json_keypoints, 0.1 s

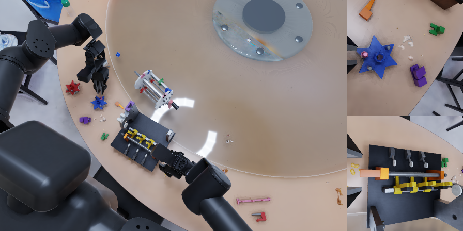R 221 -150 153, 0 50 -87, 100 1 0, 43. L 348 308 57, -47 -16 -87, -31 95 -1, 14. Camera 162 -221 1010, 26 16 -95, 52 -85 0
{"right": {"points": [221.5, -209.7, 257.4, 189.2, -150.0, 153.4, 252.6, -149.3, 153.4]}, "left": {"points": [404.2, 327.8, 160.9, 342.5, 324.8, 56.6, 353.2, 292.1, 56.9]}}

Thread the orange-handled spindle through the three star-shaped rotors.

{"right": {"points": [221.6, -209.7, 257.4, 188.8, -150.0, 153.5, 252.9, -149.4, 153.4]}, "left": {"points": [407.3, 327.5, 166.0, 345.7, 324.6, 61.6, 356.2, 292.2, 61.8]}}
